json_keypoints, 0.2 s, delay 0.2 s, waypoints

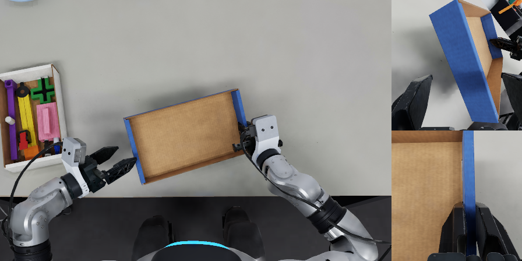R 332 -93 70, 78 39 -49, 35 -92 -17, 9. L 244 163 119, 61 -72 -34, -45 -67 59, 69. Camera 60 6 938, 28 1 -96, 3 -100 0
{"right": {"points": [238.6, -139.7, 129.1, 326.9, -80.0, 72.1, 337.0, -106.4, 67.3]}, "left": {"points": [171.4, 249.4, 160.6, 223.9, 133.5, 146.0, 264.3, 193.0, 92.8]}}

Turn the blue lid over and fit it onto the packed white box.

{"right": {"points": [270.8, -166.6, 115.9, 358.3, -91.1, 82.1, 369.0, -107.6, 78.6]}, "left": {"points": [168.6, 248.1, 148.0, 208.9, 127.6, 164.3, 258.8, 169.4, 102.6]}}
